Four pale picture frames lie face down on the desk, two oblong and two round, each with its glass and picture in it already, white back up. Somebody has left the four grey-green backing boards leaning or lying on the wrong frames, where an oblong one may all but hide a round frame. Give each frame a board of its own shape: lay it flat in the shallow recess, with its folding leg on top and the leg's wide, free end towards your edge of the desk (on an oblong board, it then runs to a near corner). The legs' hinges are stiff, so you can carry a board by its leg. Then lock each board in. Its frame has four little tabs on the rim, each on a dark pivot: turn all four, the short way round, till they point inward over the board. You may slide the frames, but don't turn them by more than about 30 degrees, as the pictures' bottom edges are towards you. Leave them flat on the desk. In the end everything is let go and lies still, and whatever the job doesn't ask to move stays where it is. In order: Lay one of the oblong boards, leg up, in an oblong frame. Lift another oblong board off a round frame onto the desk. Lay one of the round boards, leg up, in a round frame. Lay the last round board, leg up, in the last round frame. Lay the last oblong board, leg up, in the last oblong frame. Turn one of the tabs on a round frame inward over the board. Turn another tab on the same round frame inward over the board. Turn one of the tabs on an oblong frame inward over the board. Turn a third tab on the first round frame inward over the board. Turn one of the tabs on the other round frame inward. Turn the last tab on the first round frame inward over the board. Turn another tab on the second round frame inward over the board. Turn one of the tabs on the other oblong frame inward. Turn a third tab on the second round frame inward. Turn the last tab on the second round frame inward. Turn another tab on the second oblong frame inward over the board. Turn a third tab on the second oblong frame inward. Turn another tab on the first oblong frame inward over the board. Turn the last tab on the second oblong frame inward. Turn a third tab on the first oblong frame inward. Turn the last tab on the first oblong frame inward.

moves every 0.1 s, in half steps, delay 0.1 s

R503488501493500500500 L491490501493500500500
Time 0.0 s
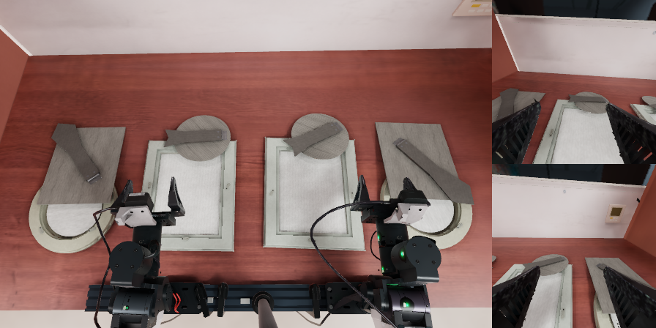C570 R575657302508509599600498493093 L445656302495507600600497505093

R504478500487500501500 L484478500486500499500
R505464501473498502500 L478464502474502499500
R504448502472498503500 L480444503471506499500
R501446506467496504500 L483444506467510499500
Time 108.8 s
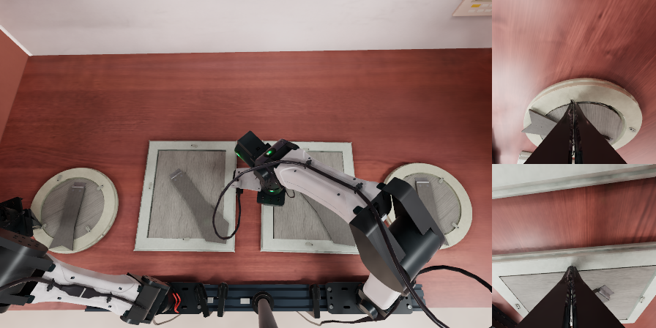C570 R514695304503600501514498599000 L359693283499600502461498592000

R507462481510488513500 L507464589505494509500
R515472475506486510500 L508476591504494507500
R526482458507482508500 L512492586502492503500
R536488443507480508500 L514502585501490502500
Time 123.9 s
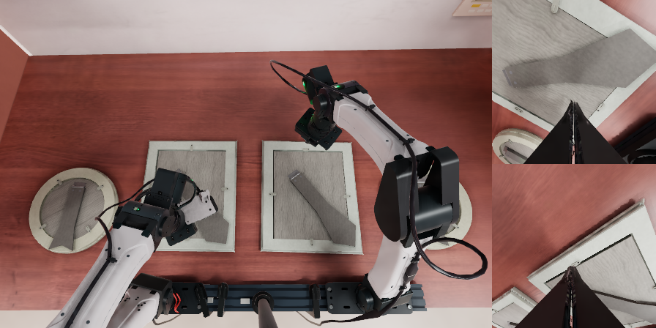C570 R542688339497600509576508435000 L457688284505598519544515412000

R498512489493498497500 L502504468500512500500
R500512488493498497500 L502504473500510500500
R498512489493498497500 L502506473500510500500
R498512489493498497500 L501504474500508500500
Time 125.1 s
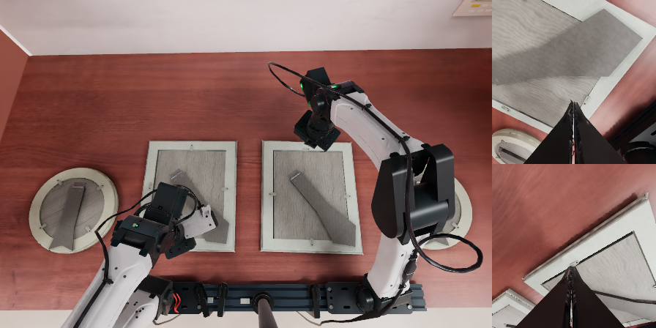C570 R542690338498600505576505435000 L457690277505598517539514409000

L499504491
L501502495
hold
hold
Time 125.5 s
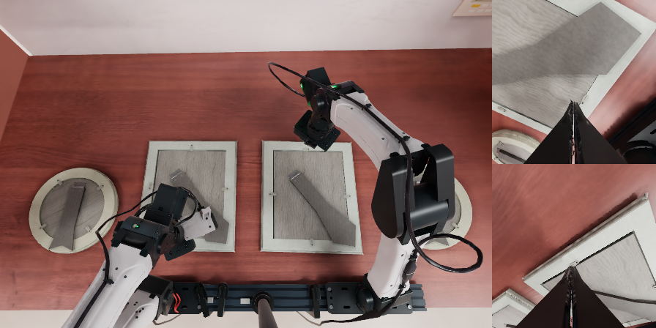C570 R542690338498600505576505435000 L457690276504599516539513409000

hold
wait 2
R500516493496500498500 L494516490488498503500
R499532487491500496500 L488532479476496507500
R500538484489500497500 L485536476472496508500
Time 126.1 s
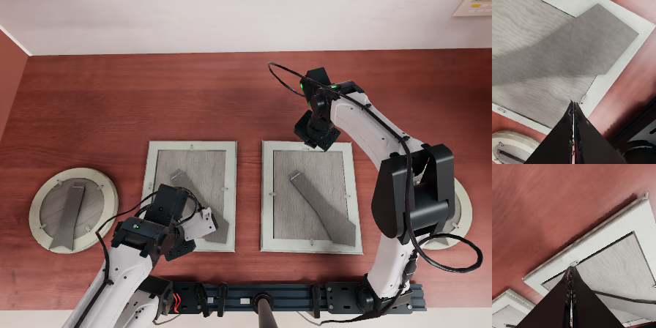C570 R542690337498600505576505435000 L457691276504599514538511408000

R500540484489500497500 L488532477474496507500
R501542483488500496500 L490526480478498506500
R503550482485500495500 L490526480478498506500
R501542486489454497500 L491520485484460505500
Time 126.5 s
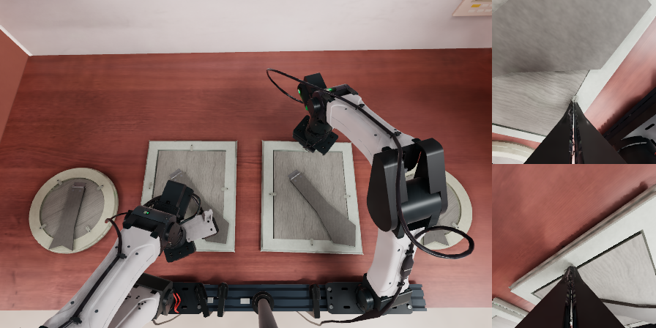C570 R543695336500600500576500435000 L456696272501600500538499407000

R501540486489410497500 L493516488488420507500
R501540483487372498500 L492516486491388508500
R501540483487354498500 L492516486491370508500
R501540486488346500500 L492516486492362510500
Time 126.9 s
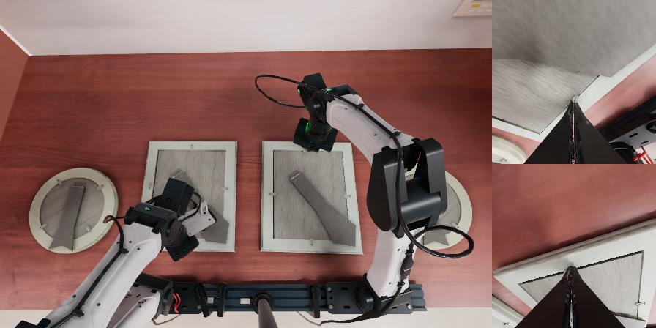C570 R543695336500600500595500470000 L456696272500600498565498424000

R501540486490342499500 L491516485492360510500
R502540485490338499500 L491516485492358510500
R502540485490338499500 L490516483492356510500
R499516491496382498500 L490516483492356510500
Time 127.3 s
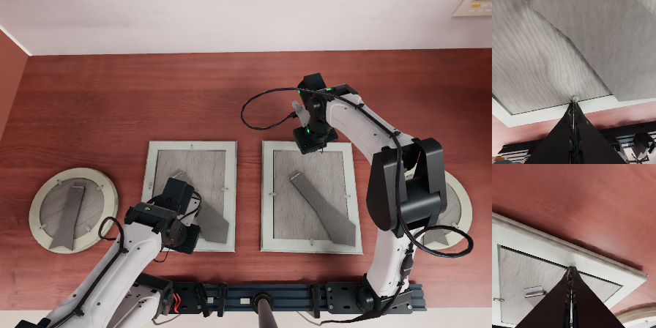C570 R543695336500600499590500543000 L457696272501600499598499479000

R499492498503426498500 L490516483492354510500
R497478502507464500500 L492500495503394501500
R496464505511482503500 L498486508516432495500
R496456505510490501500 L500474516524464493500
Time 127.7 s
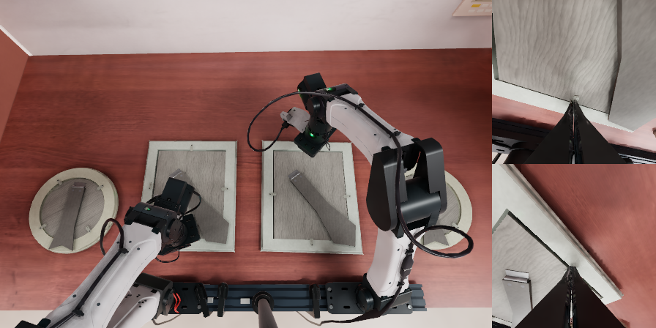C570 R543695336501600500567500574000 L457696273501600500593499536000

R496446505510494501500 L503462528532478490500
R495450508511496503500 L487466536520476495500
R496456512511498503500 L471472541508470498500
R495458515513498502500 L455480558500462500500
